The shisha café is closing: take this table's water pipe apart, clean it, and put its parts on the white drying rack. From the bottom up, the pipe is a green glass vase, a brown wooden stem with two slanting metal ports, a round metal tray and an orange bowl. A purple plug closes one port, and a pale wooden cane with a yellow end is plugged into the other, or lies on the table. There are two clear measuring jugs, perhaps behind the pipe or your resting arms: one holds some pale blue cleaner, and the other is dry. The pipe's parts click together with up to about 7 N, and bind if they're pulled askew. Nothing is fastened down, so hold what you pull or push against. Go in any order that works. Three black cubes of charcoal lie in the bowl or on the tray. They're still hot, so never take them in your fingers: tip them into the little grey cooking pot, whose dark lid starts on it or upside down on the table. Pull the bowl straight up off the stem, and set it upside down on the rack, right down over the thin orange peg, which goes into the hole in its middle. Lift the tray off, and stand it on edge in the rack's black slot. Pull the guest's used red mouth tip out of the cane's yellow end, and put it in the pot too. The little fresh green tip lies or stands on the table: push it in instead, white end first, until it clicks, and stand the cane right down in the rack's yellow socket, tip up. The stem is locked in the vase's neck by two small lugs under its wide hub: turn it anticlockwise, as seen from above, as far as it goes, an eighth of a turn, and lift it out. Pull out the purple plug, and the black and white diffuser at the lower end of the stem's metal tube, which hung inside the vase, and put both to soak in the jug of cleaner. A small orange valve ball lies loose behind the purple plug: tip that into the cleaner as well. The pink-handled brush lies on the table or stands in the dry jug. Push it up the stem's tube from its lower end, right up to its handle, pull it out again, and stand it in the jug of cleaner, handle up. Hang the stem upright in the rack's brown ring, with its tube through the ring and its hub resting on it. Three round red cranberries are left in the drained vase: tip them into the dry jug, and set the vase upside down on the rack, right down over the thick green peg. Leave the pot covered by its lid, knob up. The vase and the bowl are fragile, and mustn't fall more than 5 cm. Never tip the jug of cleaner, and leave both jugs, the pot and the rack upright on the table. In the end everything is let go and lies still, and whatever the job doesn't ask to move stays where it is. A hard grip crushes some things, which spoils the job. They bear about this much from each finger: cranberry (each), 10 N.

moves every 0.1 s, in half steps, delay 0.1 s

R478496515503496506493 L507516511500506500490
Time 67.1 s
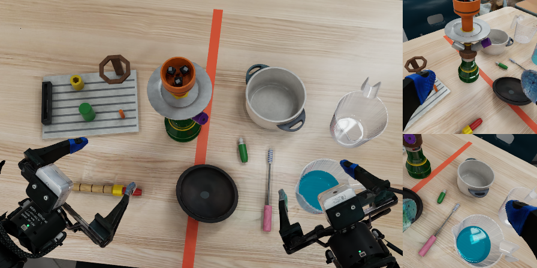C572 R539676296470540587590483540092e551642200 L467669301565524572574502432092e418641215

R459490529507490511493 L519526522500512500489
R444484541512488513490 L526536533500516498483
R442486541512488513493 L528536537502516498489
R440486541512486515500 L529538539502516498494e490530570
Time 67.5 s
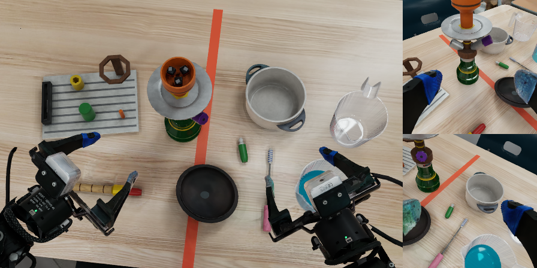C572 R529674302461531586589488545080e551647205 L470677307570524567569501427072e418646223

R440486541510486515500e503528546 L529538539502516498494e488524574
R441486543510488515500e504526548 L527542539502518500494
R441484543512488515500 L527542539502518500500
R465490528507492509500 L519526526500512498500
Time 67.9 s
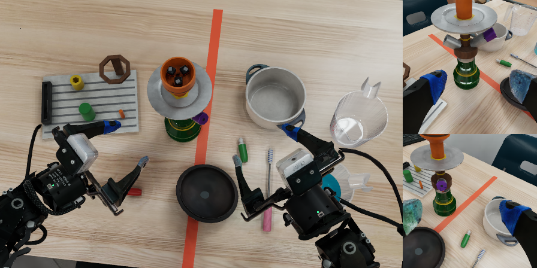C572 R517671310449521584585493553079e550652214 L474685315577524559560502420067e418652236

R463490526507492509500 L521524526500510498500e500506554
R450488536509490511500 L524534531500514498500e504506570
R440484539512488515500 L522542538500516500500
R463490526507492509500e500510538 L517526526502512500500
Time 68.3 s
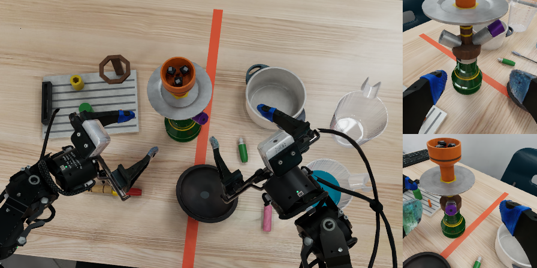C572 R508669317443511581582498558079e548656221 L478692321582523553554501416067e420654247

R470494522505492506500e506504534 L518522520500510500500
R472494521507492505500 L516520518500510498500e508498549
R474492523507494507500 L514518518500508498500e506494550
R478496517505496506500 L512518513500508502500
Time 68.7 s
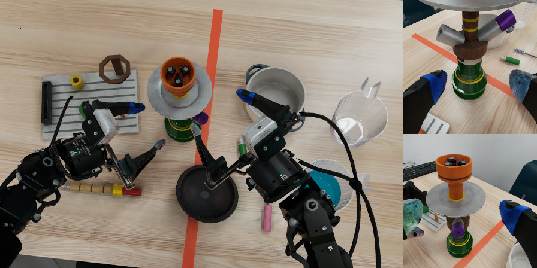C572 R502668321438506579579500562079e546658228 L481696324585523547548500412067e423655255

R482494514504496504500 L507514511500506502500
R485496512 L511508509502506498500
R485494510502498504500e506498517 L511508505500506498500
R487496510502496504500e510498519 L509508505e503492528
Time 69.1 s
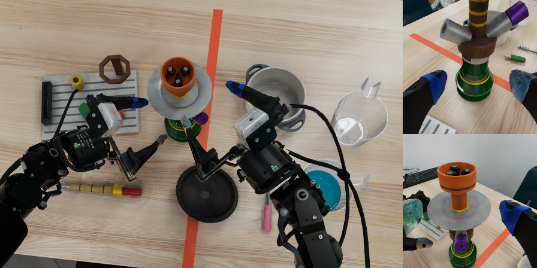C572 R498667323436502577577501564079e545659231 L482699327586523546547500412067e425655261

R489496509 L509508505500506500500e503490528
R493498511504498502500 L506510503502508502500
R495498507 L504506504
L508502497
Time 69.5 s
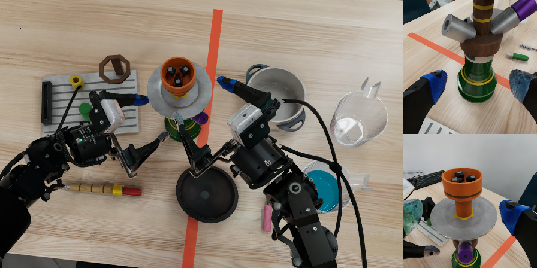C572 R497667324435500576576501565079e545659234 L482700329587523544545501411067e426654265

L506498495
L505498493
L506498495
L504500496
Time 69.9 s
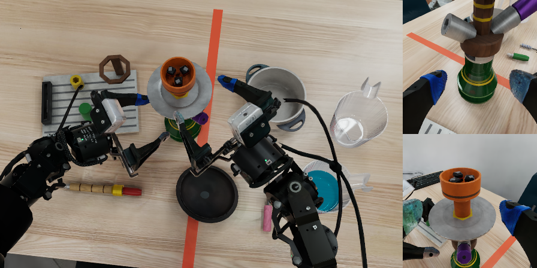C572 R497667325435500576576501565079e545659234 L483700329587523544545501411067e427654265

L504500496
L502498498
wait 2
L517504506
L528508513
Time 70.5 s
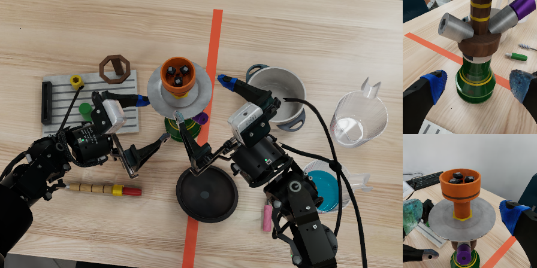C572 R497667325435500576576501565079e545659234 L484701329587523543544500410067e428654266

L528506515
L520504514
L516504512
L515504510
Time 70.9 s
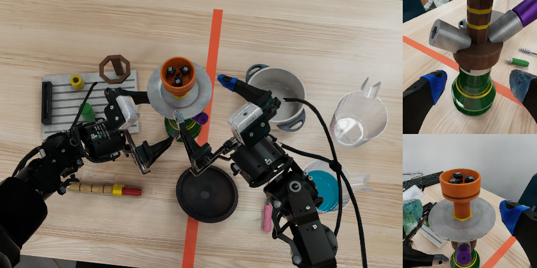C572 R497667325435500576576501565079e545659234 L489702330588523542543500410067e432655268

L513504511
L513504509e506494517
L513502509e506492517
L513506507
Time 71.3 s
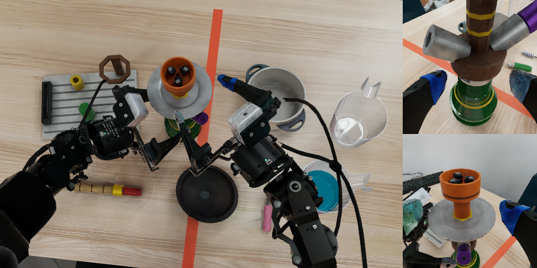C572 R497667325435500576576501565079e545659234 L492702331588523542543500410067e434655271

L507504507
L503500506502498502460
L498500504502498502460
L498500502500500500473
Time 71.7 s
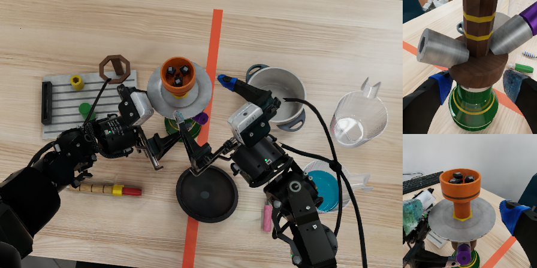C572 R497667325435500576576501565079e545659234 L493702333587523543544501410040e435654272

L498500500498500500487
L498502500498500500487
L498502500500500500487
hold
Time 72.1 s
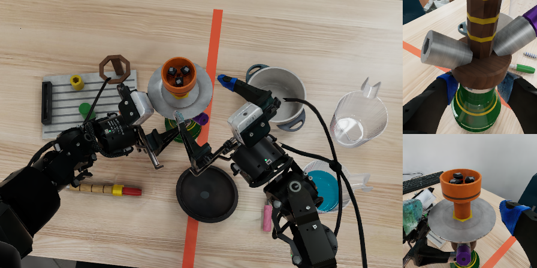C572 R497667325435500576576501565079e545659234 L493702333588523543543501410040e435654272

hold
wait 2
R483500512500502498500
R469500526
R465498532
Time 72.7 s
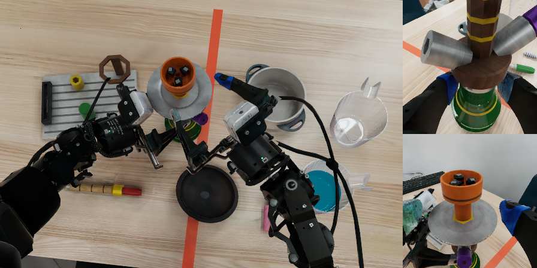C572 R493666327435500576576500565079e543660237 L493702333588523543543501410040e436654272

R473502531
R481504526
R484504522
R491504513500500498460
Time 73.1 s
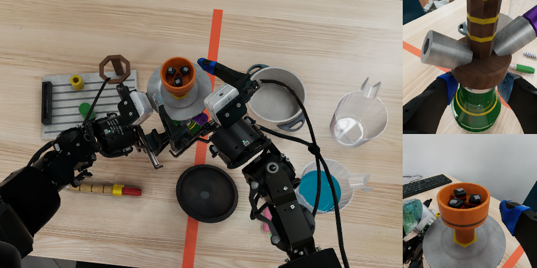C572 R489666332435500576576500565079e540660242 L493702333588523542543501410040e436654272

R496502502500500498460
R502504500500500498472
R502504500500500498486
R500504500498500498486
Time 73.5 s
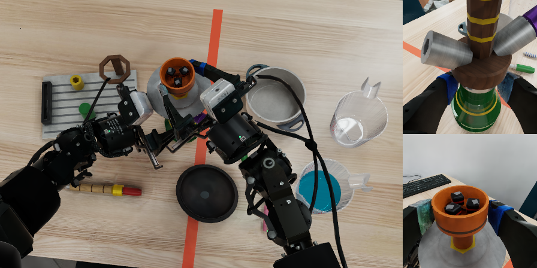C572 R488666333435500576576500565052e539660243 L493702333588523542543501410040e436654272

R500502500498500500486
R506492499
R510480499498502500490
R506470499
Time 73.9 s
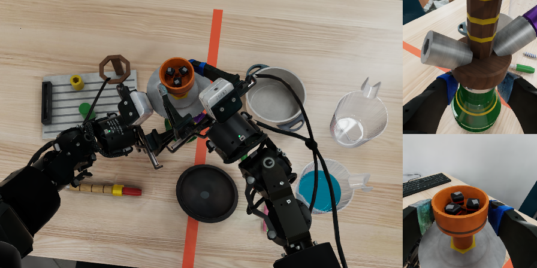C572 R488666333435503576576499565052e539660243 L493702333588523542543501410040e436654272

R504456502
R502448502507500505490
R500436504511500509490
R501438506511500511490 L496502502
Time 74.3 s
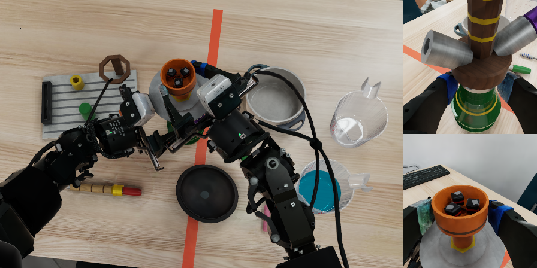C572 R489664332436508576576499565051e540660242 L494702332589522541542500409040e436654272

R503454506511500509490 L496500502
R502488502
R502496500
R502496500
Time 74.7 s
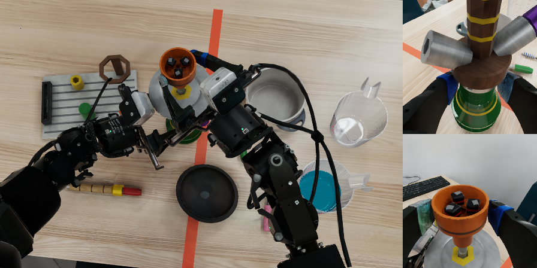C572 R489658333435502576576499565051e540660243 L493702332588523542543501410040e436654272

R502494502
R502494502
hold
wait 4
R523494509497504492490 L500500500500500500523
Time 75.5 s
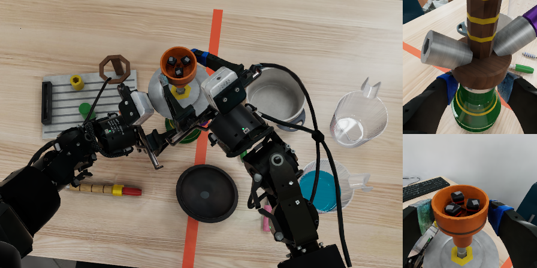C572 R489658333436501576576499564051e541660243 L493702332588523542543501410040e435654272

R544490519492506483490 L500500500500500500523
R564492527495508476490 L502500500500500500517
R569500526499510474490
R567510522497510474490 L504498498
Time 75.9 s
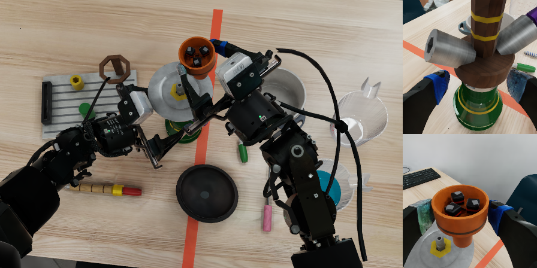C572 R500657337441513579579491561051e544659245 L493703333587523542543501410061e435654272

R554530512503504477490 L489496491
R545550505510502481490 L474494487
R544574499506502479490 L464498482498500498500
R532556498502500486490 L476498485
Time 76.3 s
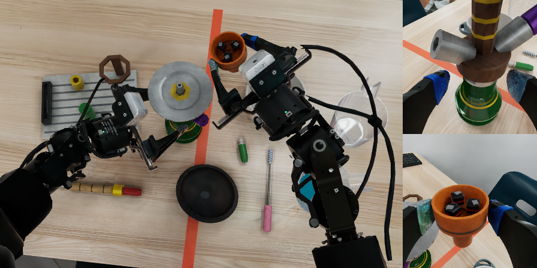C572 R509662340444514582579476557051e549657245 L489702331587523543543502410061e431653270

R534554502500500486490 L480490480494498497500e463486490
R541558505502500484490 L477480474489498495500e450482484
R549566508500500482490 L472486465490502499500
R531542504499500488490 L485492476494500497500
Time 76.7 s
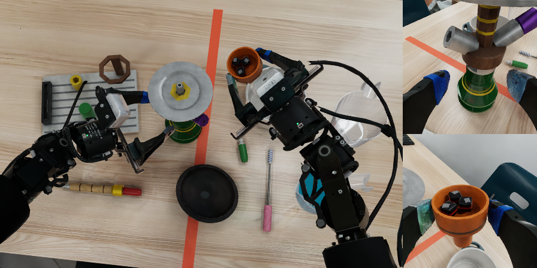C572 R516674340445518582576469557051e551655245 L484698328587522544545497411061e424651268

R533542506497502488490 L495484478487498493495
R539550510497500488490 L502474480481496488495
R553566510492500485490e515482528 L501466476480496486500
R539546506493500489490e514486520 L502480482487498491500e475484495
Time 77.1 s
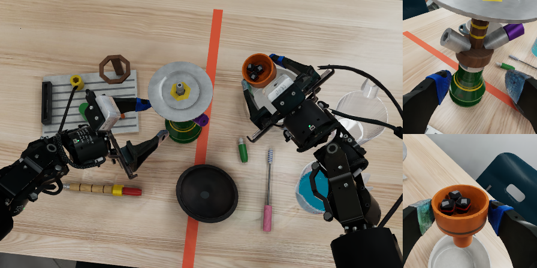C572 R523683341446523581573465559051e553654249 L483693325587521545548484414057e419649264

R537546508492500487490 L502480482487498491494e475480497
R542552511494500485490 L501478478481496492494
R552564514492502483490 L501468478479494490500
R531542506495502491490 L502484482487498493500
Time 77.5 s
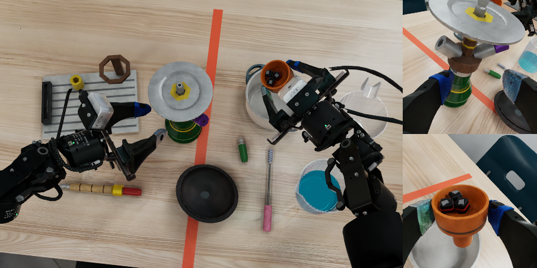C572 R532692343449532580569460560051e554651253 L483688322587521545550470419052e414646262

R512518503 L502480482483496490495
L500472480472492483495
L499468476469492479491
L499474476469492479493
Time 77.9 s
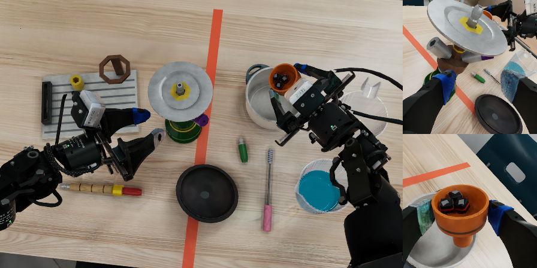C572 R534694343450533580570461560051e554650256 L482683320586518547549452428045e410643260

L499480478470492481491
L498484480470494481494
L498486484469494479492
L496486486469494477494
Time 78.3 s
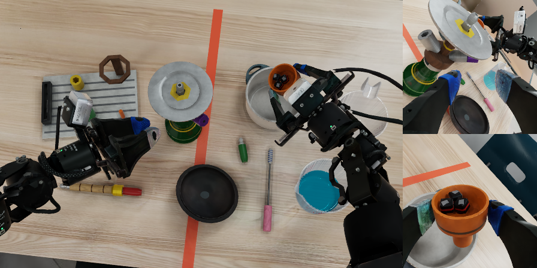C572 R534694343450533580569460560051e553650256 L481680317586517549545431444035e409642256

L497490490469494477494
L495494494469494477500
L486494504467488472500
L473498509460484468500
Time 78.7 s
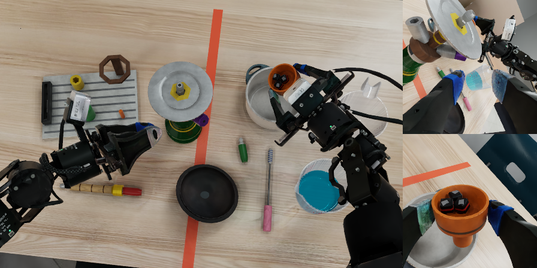C572 R534694343450533580569460560051e553650256 L485677315589513544534417455029e419651247

L462504519458480467500
L462508522458482465500
L473504525466486466500e605526518
L483496530479490474500
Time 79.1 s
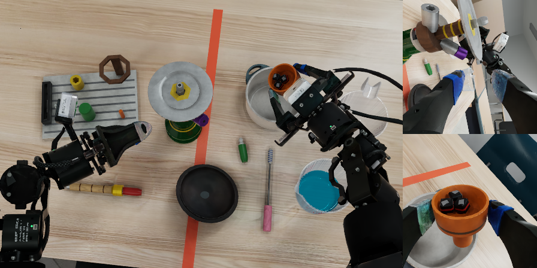C572 R534694343450533580569460560051e553650256 L479679317588508548519403483029e441663240

L489496525486494482500
L495498513493498489500
L497498512493498489500
L497500512488498485500
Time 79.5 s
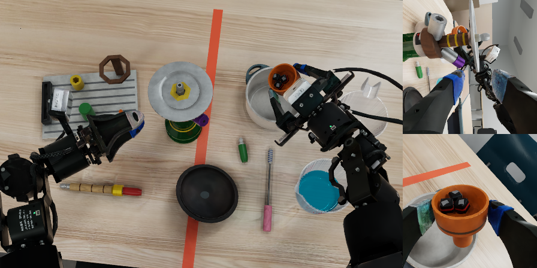C572 R534694343450533580569460560051e553650256 L478679320587504549510401491029e448664245

L496500517486498483500
L496500515486498485500
L497498510493498491500
L500498504
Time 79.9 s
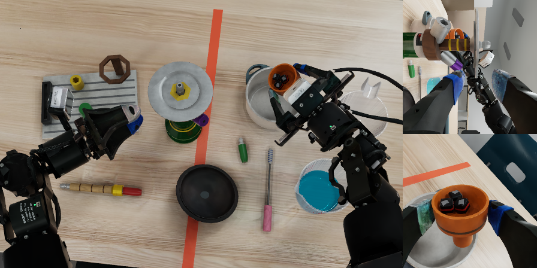C572 R534694343450533580569460560051e553650256 L477680323586501550502400499029e450664248

hold
hold
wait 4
R502504498506498485490 L517500508
R506508497513498470490 L534500516502502500500
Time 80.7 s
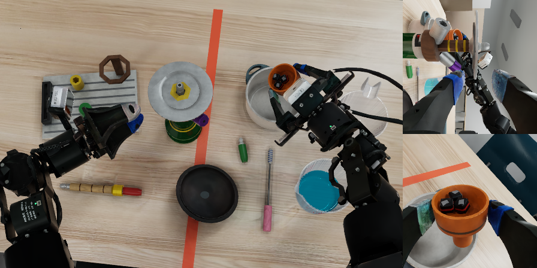C572 R534695344451534581567456559051e554651256 L477680323586500550500400499029e451664249

R506508495514498466490 L538498518
R508508497514498466490 L532498514502504502500
R508506497514498466490 L517500508500502502471
R506504497514498466490 L506500503500500500471
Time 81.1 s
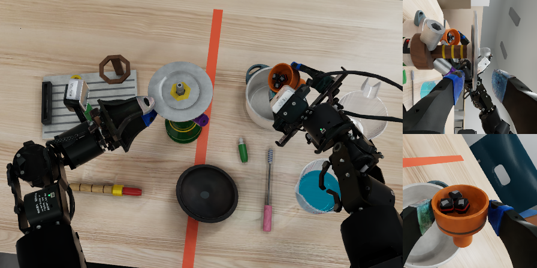C572 R534695344459536584553435554051e554651254 L483679326587499549500400499016e453664251

R506504499514498464490 L502502500500500500485
R506506497512498464490
R506504497510498465490
R506504497510498465490
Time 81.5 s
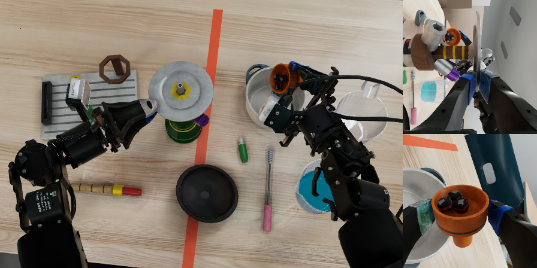C572 R534696345467538587534419548051e555651253 L483680326587500549500400499003e453663251

R506502499510498465490 L502488500
R506504497510496465490 L502476498
R506500499508496463490 L502466498
R506500501508498463490 L502466496
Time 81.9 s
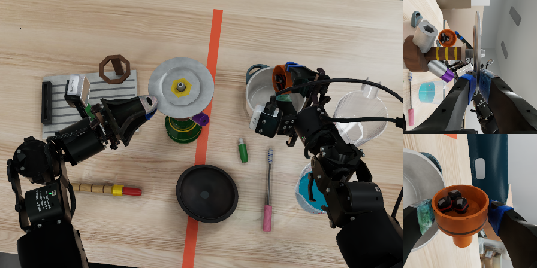C572 R535697345476540589510410543051e556651253 L483676326587500549500400499003e453664250

R504500502508496463490 L492458501499500506498
R502504500506496463490 L483452506499500512498e477500497
R502500502506496463490 L463456514501500526498e459500507
R500500502504496463490 L448468520500498538498
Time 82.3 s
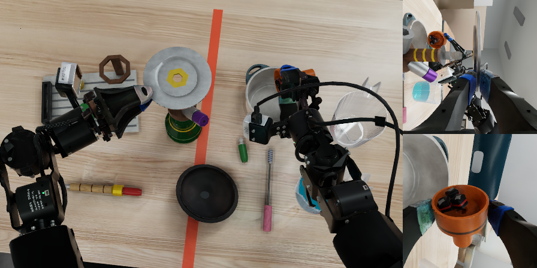C572 R535699344484541590484409539051e556650253 L480668327587507549508400501003e450663251

R498502500502496464490 L440474525501496542498
R498500500502496464490 L443468527503498540498
R500502500502496464490 L444474525503500540498
R500502500502496462490 L444476523503500540498
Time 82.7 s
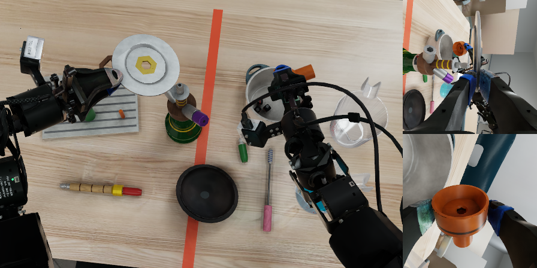C572 R536699345493543590460416536051e556650254 L468664332580533551537407502003e440662255

R502504500500496462490 L448484518501498540498
R496502500498494464490 L449488516501498540498
R498502502498494464490 L455498513499500540498e437470515
R500502502498496462490 L455504511499500540498e433466512
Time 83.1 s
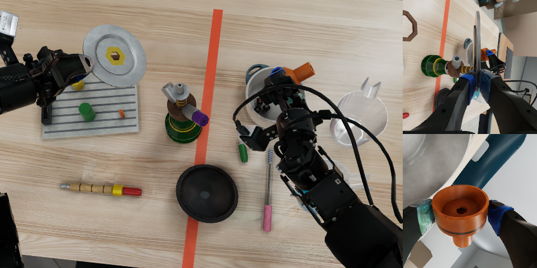C572 R536700345501545589437431536051e555649256 L458663335567554551561421503003e430657260

R498504502496496462490 L458516505499500542498
R498504500496494462490 L460522505499500542498
R498504502496494462490 L460530503499500540498
R500506502494494462490 L456536501497500541498e453466497
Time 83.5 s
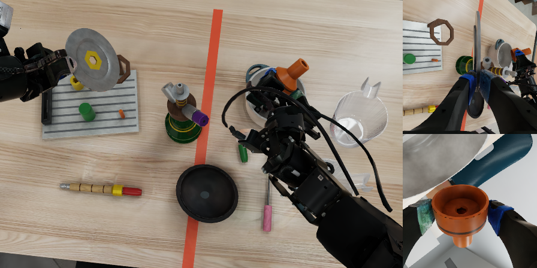C572 R536701345510547588420451535051e554649259 L450667336549572549581442504003e421652261

R500502502495498478490 L452542502497500541498e453464495
R502498500499500494490 L446550500495500541498
R504500500 L446552502494500539498
R506500499 L444550504496500539498
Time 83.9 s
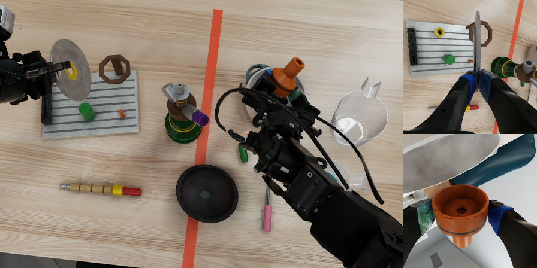C572 R535702345512547587415459534051e553648261 L440676336527584547594467506003e415647261

R506500499 L462532504497500525498
R504500498 L462534504497500523498e486486504
L455536507499500526498e489486505
L458536501497500525498
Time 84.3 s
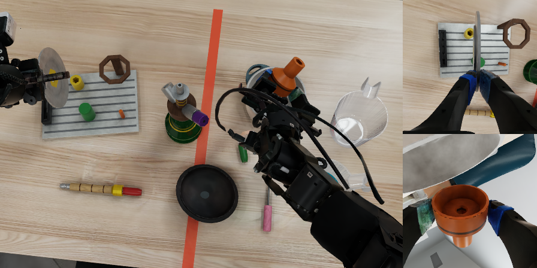C572 R535701345513547587415459534051e553648261 L432684337511589545599485506003e414646262

L468528504498500520498
L473522507500500518498
L477520507500500514498
L484516504499500510498
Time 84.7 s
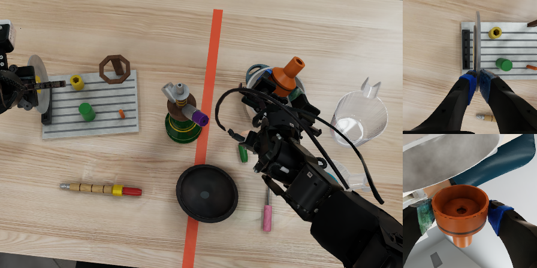C572 R535701345513547587415459534051e553648261 L426689338499590544600498506003e413645262

L492514503
L498514502
L498514500
L498516498
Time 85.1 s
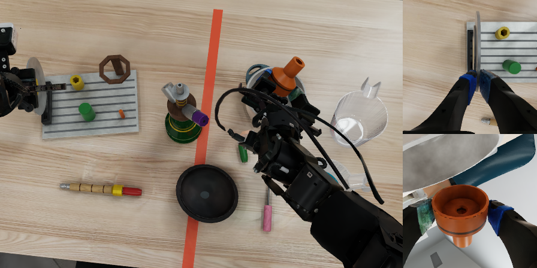C572 R535701345513547587415459534051e553648261 L426692338498590544600499506003e414646263

L498516498
L500516496
L498510498
L498506498
